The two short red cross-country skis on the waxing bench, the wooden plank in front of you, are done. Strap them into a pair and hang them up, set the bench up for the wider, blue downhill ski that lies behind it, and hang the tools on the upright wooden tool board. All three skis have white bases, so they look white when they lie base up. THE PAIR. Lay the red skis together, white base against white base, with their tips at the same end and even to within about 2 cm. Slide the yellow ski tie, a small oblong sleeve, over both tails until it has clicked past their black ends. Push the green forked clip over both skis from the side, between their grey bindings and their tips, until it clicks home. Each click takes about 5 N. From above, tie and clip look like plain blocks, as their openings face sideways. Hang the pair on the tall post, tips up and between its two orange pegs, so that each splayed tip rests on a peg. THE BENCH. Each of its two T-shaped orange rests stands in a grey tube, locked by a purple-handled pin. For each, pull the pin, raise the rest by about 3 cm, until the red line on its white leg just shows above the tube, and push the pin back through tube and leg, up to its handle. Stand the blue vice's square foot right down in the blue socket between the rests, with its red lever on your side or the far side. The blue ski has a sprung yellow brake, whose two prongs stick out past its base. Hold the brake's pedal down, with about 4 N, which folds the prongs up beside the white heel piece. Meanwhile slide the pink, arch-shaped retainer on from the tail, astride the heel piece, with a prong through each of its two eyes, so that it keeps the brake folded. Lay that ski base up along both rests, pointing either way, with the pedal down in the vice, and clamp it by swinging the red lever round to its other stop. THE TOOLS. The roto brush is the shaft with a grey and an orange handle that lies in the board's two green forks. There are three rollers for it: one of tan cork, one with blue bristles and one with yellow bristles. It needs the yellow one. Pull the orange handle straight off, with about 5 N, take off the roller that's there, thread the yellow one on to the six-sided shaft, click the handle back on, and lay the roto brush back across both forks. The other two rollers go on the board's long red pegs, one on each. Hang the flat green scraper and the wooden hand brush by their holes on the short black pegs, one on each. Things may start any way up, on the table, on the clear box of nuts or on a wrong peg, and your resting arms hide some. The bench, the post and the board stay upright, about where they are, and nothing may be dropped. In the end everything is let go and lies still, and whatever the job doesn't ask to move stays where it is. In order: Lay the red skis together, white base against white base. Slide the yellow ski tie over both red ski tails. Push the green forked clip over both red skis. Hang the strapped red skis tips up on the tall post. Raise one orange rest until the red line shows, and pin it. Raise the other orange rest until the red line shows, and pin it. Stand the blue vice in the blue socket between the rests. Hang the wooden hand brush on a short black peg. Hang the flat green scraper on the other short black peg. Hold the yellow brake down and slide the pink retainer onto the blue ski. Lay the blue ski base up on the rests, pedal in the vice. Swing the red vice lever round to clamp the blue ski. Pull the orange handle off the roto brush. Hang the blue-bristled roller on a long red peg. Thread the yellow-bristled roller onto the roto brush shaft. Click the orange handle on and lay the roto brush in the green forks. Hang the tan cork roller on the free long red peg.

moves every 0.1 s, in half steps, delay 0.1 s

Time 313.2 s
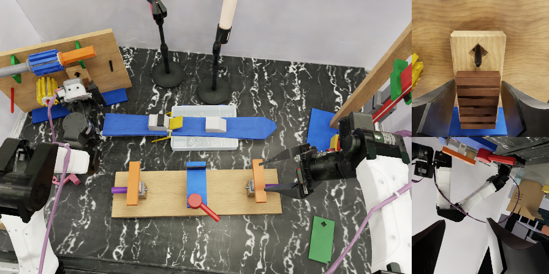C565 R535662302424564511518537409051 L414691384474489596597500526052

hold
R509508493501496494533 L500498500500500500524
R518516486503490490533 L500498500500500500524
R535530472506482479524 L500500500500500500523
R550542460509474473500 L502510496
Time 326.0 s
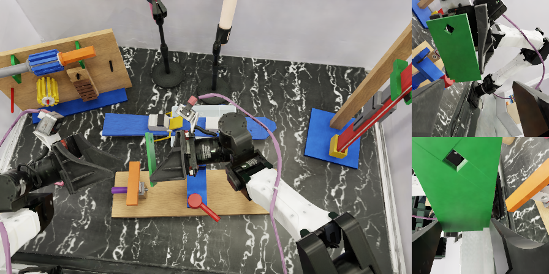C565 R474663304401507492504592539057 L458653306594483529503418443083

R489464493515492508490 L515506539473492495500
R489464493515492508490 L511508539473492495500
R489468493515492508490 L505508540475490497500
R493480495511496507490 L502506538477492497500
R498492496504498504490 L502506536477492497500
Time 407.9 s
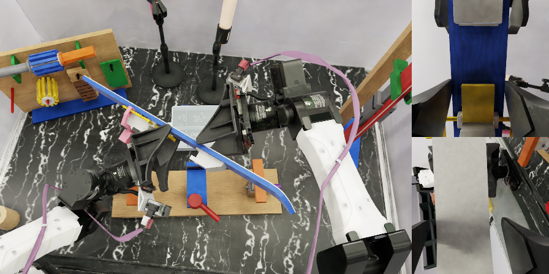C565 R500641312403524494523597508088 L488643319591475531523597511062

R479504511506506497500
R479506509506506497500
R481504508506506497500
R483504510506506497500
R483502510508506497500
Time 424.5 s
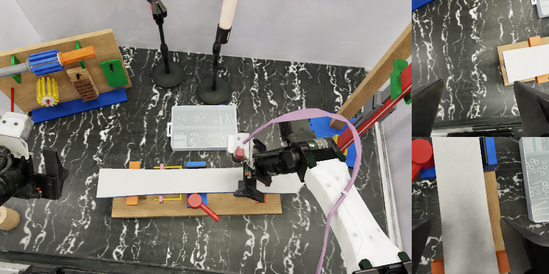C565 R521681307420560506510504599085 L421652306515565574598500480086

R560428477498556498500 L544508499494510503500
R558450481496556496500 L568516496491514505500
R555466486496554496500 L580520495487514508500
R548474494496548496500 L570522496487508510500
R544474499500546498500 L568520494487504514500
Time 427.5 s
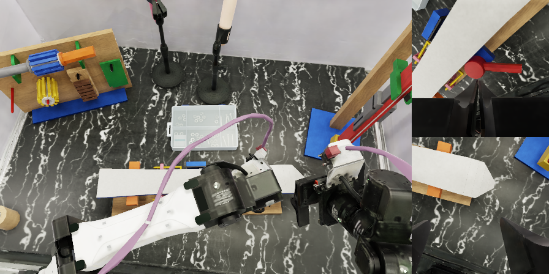C565 R558660292478567571596503527085 L505677294503591541561531427000

R542456499510536497500 L521510493502514514500
R538456500510532497500 L519512492502514514500
R534458502512530497500 L515510490501512512500
R530462502512526497500 L509506489501510512500
R530462502512524497500 L501504488501508510500
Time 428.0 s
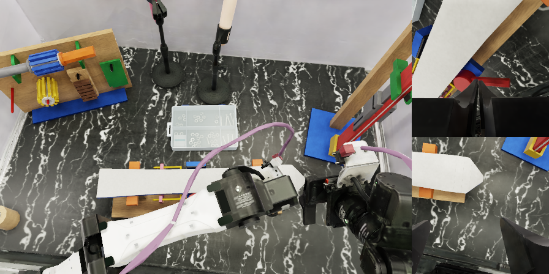C565 R562657291488568572599503514085 L511682294501592540554533423000

R529460503512524497500 L499502488501506508500
R530458502512524497500 L497504488501506508500
R529458503512524497500 L497508490501506508500
R529458503512522497500 L499514490501506508500
R525462503511520495500 L499514490503504508500
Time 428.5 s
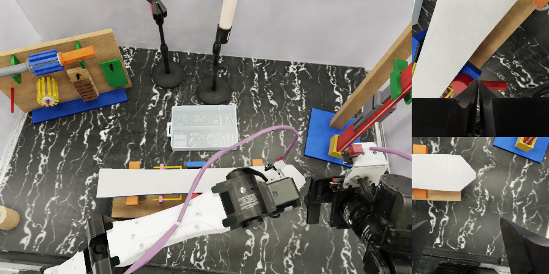C565 R565656290494568573600503506085 L513683294501592539552533421000

R521464506511516495500 L497512488501504508500
R519468506512514497500 L497506490503502506500
R517466508514512496500 L495504491503502506500
R515466508514512496500 L495504491503502508500
R513466509514510496500 L493502491503502508500
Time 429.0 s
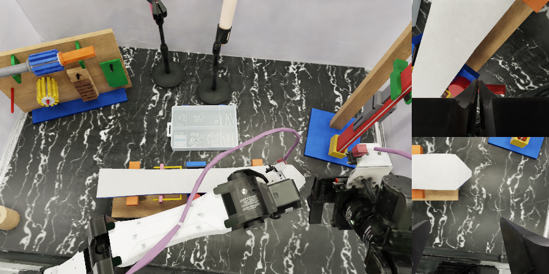C565 R566656289497569572600502502085 L513685294501592539551533421000

R513468509514510496500 L493500493503502506500
R509476509510506497500 L492498497503500506500
R505486509508504499500 L490498501
R503492510 L490498503
R503496508 L495498505
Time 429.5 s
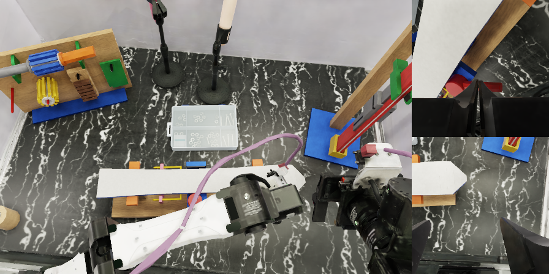C565 R568652290501565576600501498085 L513685292500592540549535420000

R500500504 L498498502
L502496502
L502496502
R498504500 L504496502
R498504498 L504496502
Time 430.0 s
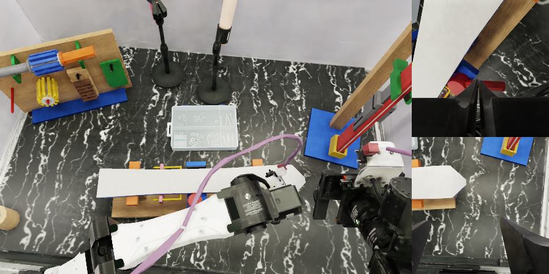C565 R568651290502564577600500497085 L512685292498592540549536420000

R498504498 L504496502
R498504498 L502498502
R498504498
R500504498
R500504498
R500504498
R500504498
R500504500
R500504498
R500504500
R500504498 L502506500
R500504498 L502514500
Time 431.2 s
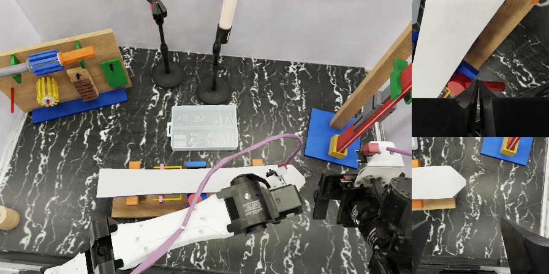C565 R568651290502564577600500497085 L512685292499591540549536421000

R500504500 L502526500
R500504500 L502536500
L502538502502500498500
L506536501501498494500
L503522492503498492500
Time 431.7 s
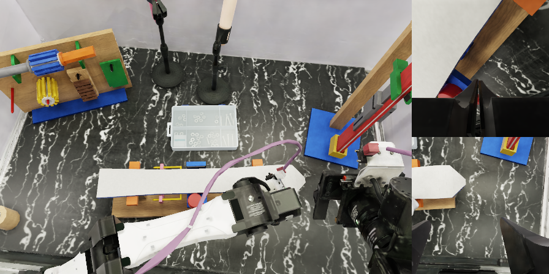C565 R568651290502564577600500497085 L513693292496592540548536420000

L502500482503498490500
L495482472505500487500
L487472461505502489500
L479470456503502492500
L475470457503502494500
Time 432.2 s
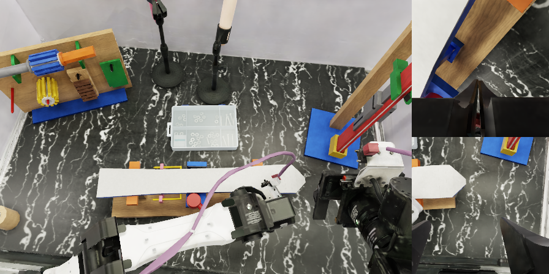C565 R568651290502564577600501497085 L511698289497592540549536421000

L468476464
L460480468
L457482473
L453482477500500500500
L447482480500500504500
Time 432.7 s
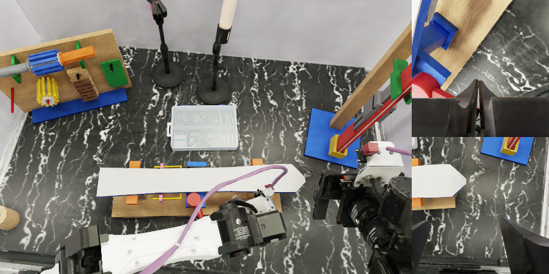C565 R568651290502564577600501497085 L507697284500591541550536421000

L442484483499500508500
L436486485499500510500
L432486490501500512500
L433484496501502510500
L434484502503502510500
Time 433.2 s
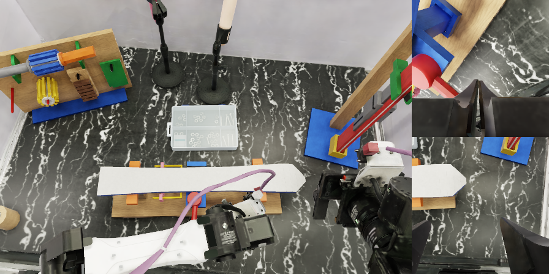C565 R568651290502564577600501497085 L501697282499591541551536422000

L438484507503502508500
L445484509503502508500
L451484512503502508500
L455486515503502508500
L454486518503502508500
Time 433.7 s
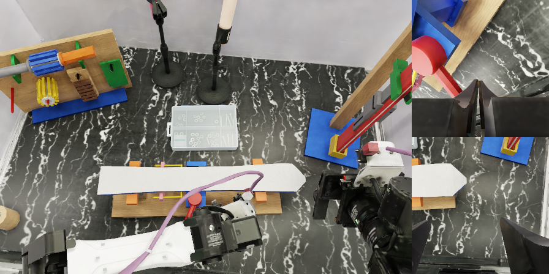C565 R568651290502564577600501497085 L496696282499591541551536422000

L456486517503502508500
L458486521505502505500
L458484521505502505500
L460484519505504505500
L466486516505504507500
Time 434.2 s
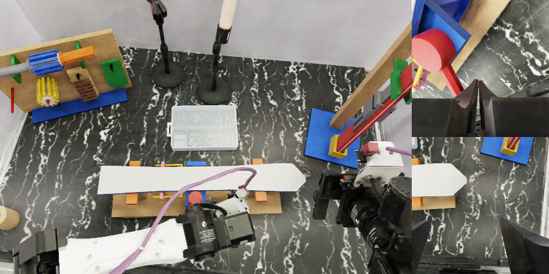C565 R568651290502564577600501497085 L493696284499591542552536422000

L471486513503504508500
L473486511503504508500
L473486511503502508500
L473486511503502508500
L475488509503502506500
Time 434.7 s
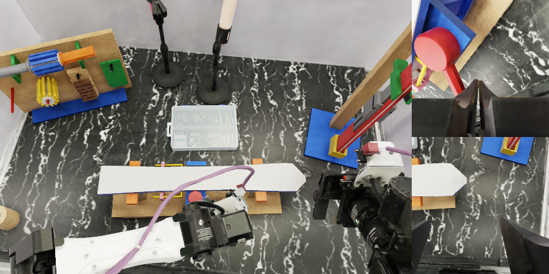C565 R568651290502564577600501497085 L492696284499591542551536422000

L479490507503502506500
L482494504
L490498501
L494502501
L496502500
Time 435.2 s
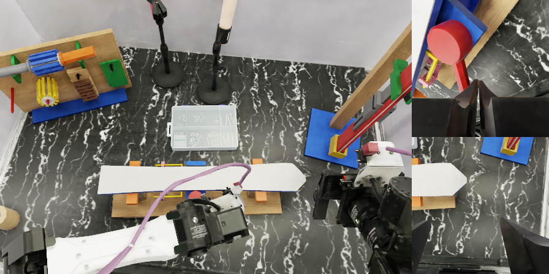C565 R568651290502564577600501497085 L490694286499590543550537422000

L496502500
L496502500
L496502500
L496502500
L496502500
L496502500
L496502500
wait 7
L502494496
L505488493500500500500
L507464491
L511442493
L510422501501498492500
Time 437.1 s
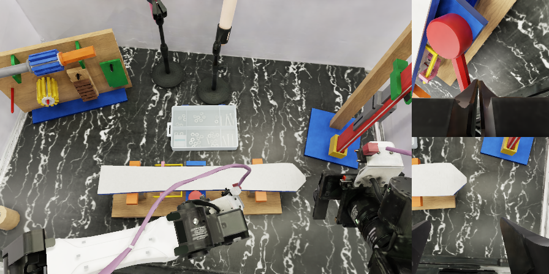C565 R568651290502564577600501497085 L489693285497590542550538422000

L505416509503496488500
L494434521505488473500
L497446527505484455500
L498452532509478439500
L502458536512476430500
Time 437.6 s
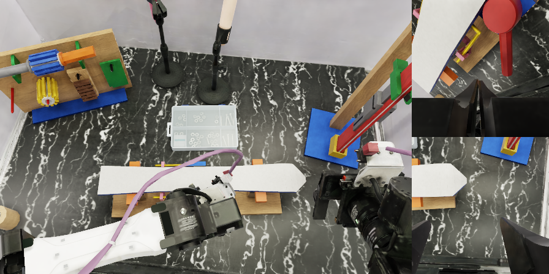C565 R568651290502564577600501497085 L481681289492588547554543428000

L517464542513474424540
L527470545515474424540
L532472551515474422540
L534468552517476420514
L535464554519478419510
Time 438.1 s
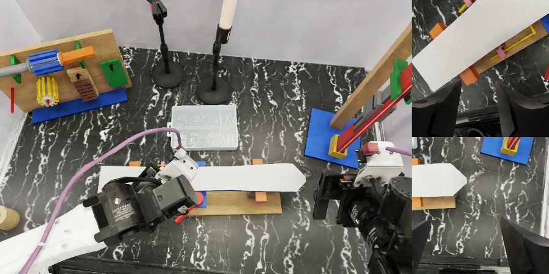C565 R568651290502564577600501497085 L469678297503583556576534445045

L539458554520478417500
L541454556520480417500
L543454557522482417500
L543452559522484417500
L543448561524486417500
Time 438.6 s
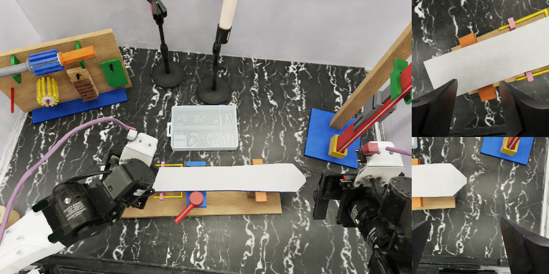C565 R568651290502564577600501497085 L460676306511573567593517467051

L544442563526486416500
L544438565530486416500
L542434566533488418500
L540432568533490418500
L539426572535490417500
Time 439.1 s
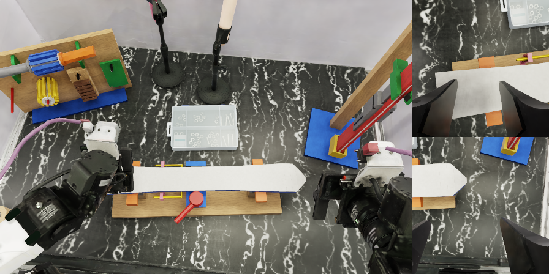C565 R568651290502564577600501497085 L452676315514562577599493488051

L537422572539490419500
L537420572541492421500
L535414572543492422500
L531408573545492422500
L527406573547492424500
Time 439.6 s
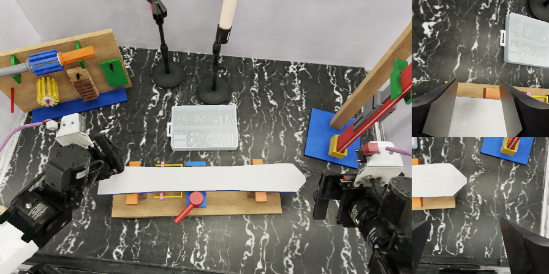C565 R568651290502564577600501497085 L446676325511550586594466508051

L525404574549492424500
L521402572550492426500
L521400574552492427500
L519406572550492430500
L514410571550492432500
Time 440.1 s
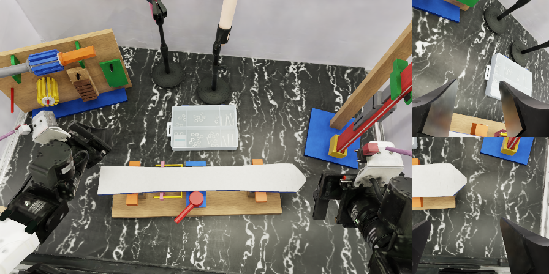C565 R568651290502564577600501497085 L439673336503535594577439520051

L510408569551492434500
L506404568553490435500
L502402568555488435500
L499402564555488437500
L495404563555486437500
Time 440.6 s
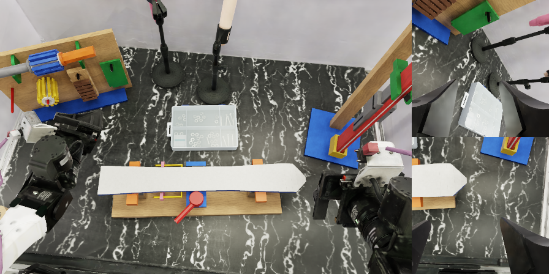C565 R568651290502564577600501497085 L433672346492524597552418525051

L493404559555486439500
L491404559555486439500
L491402557556486441500
L491398557556486441500
L503392546553494454500
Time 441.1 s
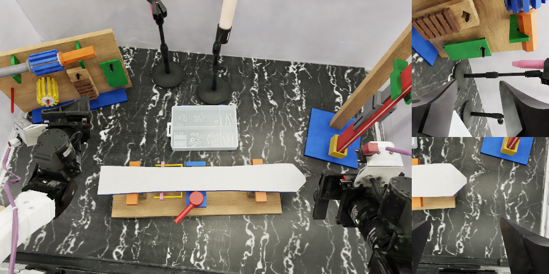C565 R568651290502564577600501497085 L424673355476518595524406524051

L510384549552500462500
L514384549551506470500
L516390552547508474500
L520400548544510477500
L527404537540514481500
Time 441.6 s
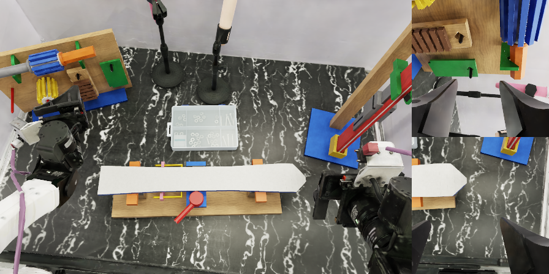C565 R568651290502564577600501497085 L419671361466514593509402518051

L530404535540516483500
L530406535539518487500
L531408539537518490500
L531410539537520490500
L533408538537520490500
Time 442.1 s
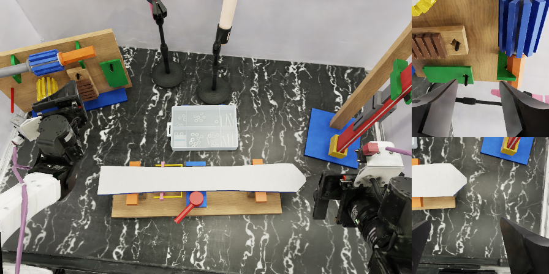C565 R568651290502564577600501497085 L418670365464513592505401516051

L536408532537522490500
L539410528535522492500
L543410523535522492500
L543410521535524492500
L543410521535522492500
L543410521535522492500
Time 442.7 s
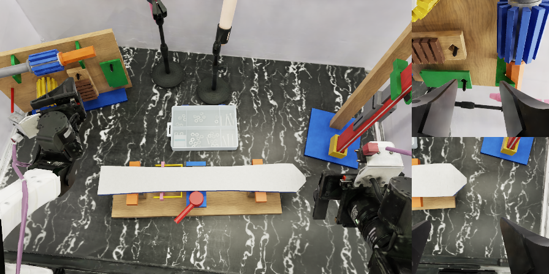C565 R568651290502564577600501497085 L417669367463513592504401515051

L541416519533522492500
L534432514529520493500
L527452507522516495500
L521466504516512496500
L512474501512506499500
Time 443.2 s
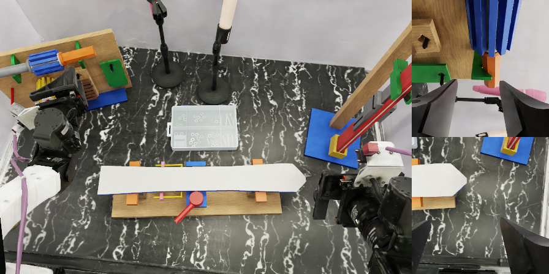C565 R568651290502564577600501497085 L420661369470504595502400505051

L506480499510502499500
L500488500
hold
L498504498
L498506498
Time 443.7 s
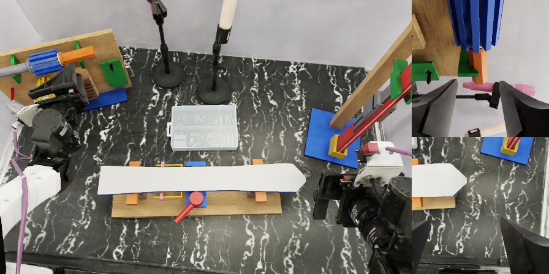C565 R568651290502564577600501497085 L421658370472498596501400498051

L498506498
L498506498
L498506498
L498506498
L498506498
L498506498
L500506498
L500506498
L500506500
L497506508
L494508517496500500500
L486508532
L483504542496498498500
L482496538
L486494534
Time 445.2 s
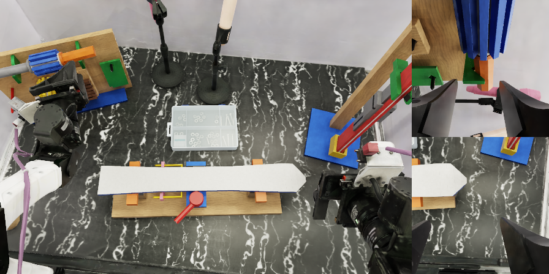C565 R568651290502564577600501497085 L420660373471500596501400501051

L491494529
L494494531
L493494529
L495494525
L493494523
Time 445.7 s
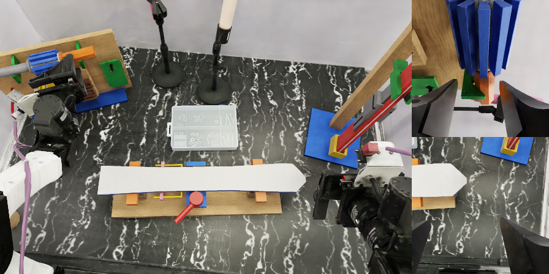C565 R568651290502564577600501497085 L418660378470501595501400501051

L493494523
L493494523
L496494519
L497492512
L499492508
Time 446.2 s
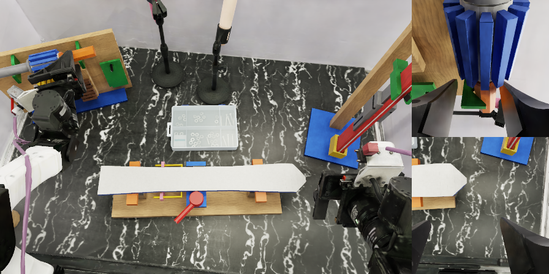C565 R568651290502564577600501497085 L418660380470501595501400502051

L499492508
L499490508
L499490508
L497492506
L498498504
hold
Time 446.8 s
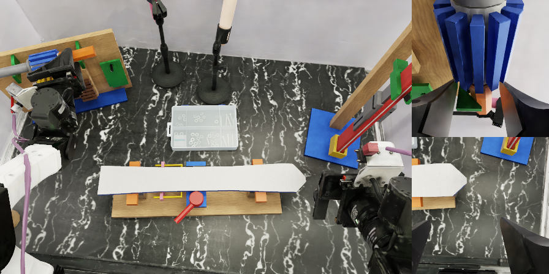C565 R568651290502564577600501497085 L417659381471500596501400501051

hold
hold
hold
hold
L500498500500500500460
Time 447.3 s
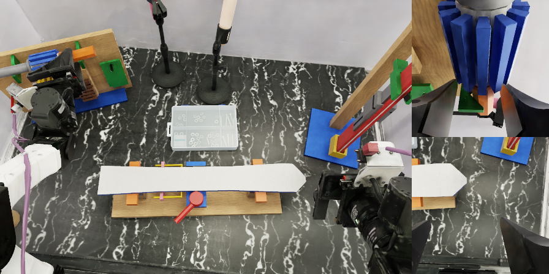C565 R568651290502564577600501497085 L417659382471501596500400501051

L500498500500500500460
L500498500500500500460
L498514496494500503475
L498510496496500502475
L500510496496500502475
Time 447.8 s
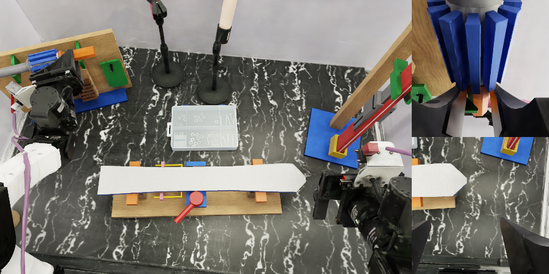C565 R568651290502564576600501497085 L418658382471500596499400499026

R489502505495498505500 L498502496
R479504511491496511500 L498494496498500502490
R460506523486492520500 L500476496502500500490
R443500529483490528500 L500460496506500499490
R426494535482486536500 L497432494508500499490
R420494538479486543500 L497404494512500499490
R416498536477486545500 L503382490514504500490
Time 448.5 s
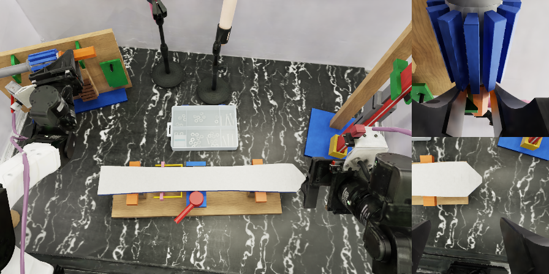C565 R562655296490573568599512501085 L418658382472502596499400502026

R411498535475486547500 L508358483518510500490
R407498533474486549500 L523346469518524502490
R430490518482490536500 L521354469522522501490
R430490518482490536500 L530356460520530502490
R426488519480488539500 L539372453517538504490
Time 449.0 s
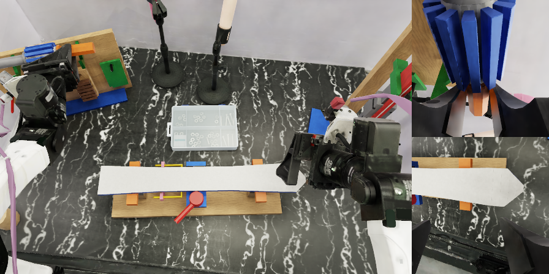C565 R550657304469578555594535504085 L419650380479508597500400508026

R413488528477484545500 L550384442513548507490
R407496535473484547500 L556388431513554509490
R405496531472482550500 L560390425513556509490
R405490529472484550500 L565400422513558509490
R405484529472482552500 L565410422513560509490
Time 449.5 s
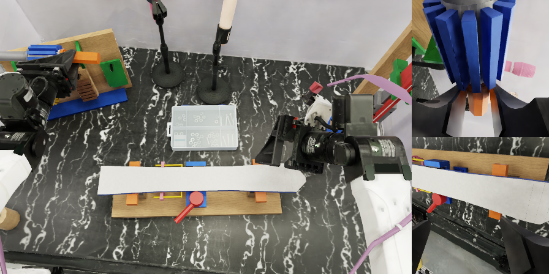C565 R538660312448575540583556503085 L426646371505517599504401516026

R405482527472482552500 L567420420513560509490
R405482527472482552500 L565426420513560509490
R406482525470482552500 L567428418515560508490
R407480527472482552500 L567426418515560508490
R407478529472482552463 L565428418517560508490
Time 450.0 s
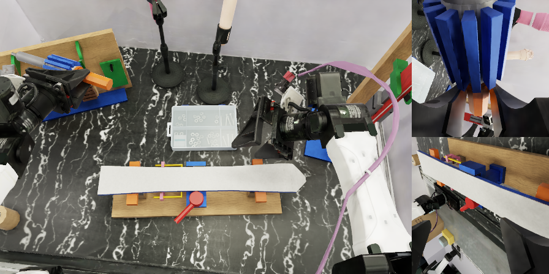C565 R524662319427564522565576497085 L436648358536527589512404525026

R407476531472482552463 L563430418517560508490
R407474531474482553474 L563434416517562508490
R409472533474482553500 L561440416515562508490
R411472531472482554500 L560442414515562508490
R411468533474482553500 L562448414513562507490
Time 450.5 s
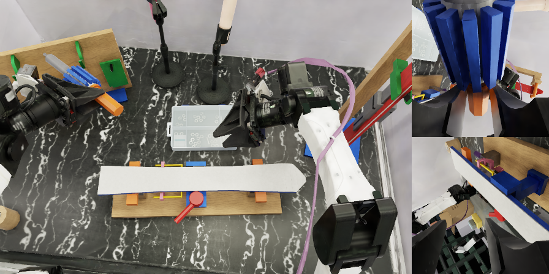C565 R509665328411546505545588486048 L446648345562534571522406526026

R412470522477484547500 L562458414509562507490
R413470512483486540500 L564468414505564505490
R422468503489488529500 L567476416502566504490
R433476496494490521500 L567486416500564504490
R457482493496492515500 L564490412498564502490
